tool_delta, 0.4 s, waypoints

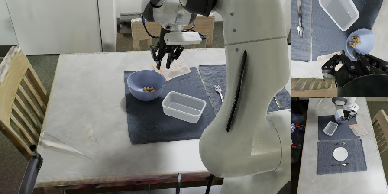R 73 718 1064, -14 99 -5, -93 -15 -34, 38. Camera 837, 0 64 77, 100 0 0

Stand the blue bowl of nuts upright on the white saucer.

R513498494501501500499
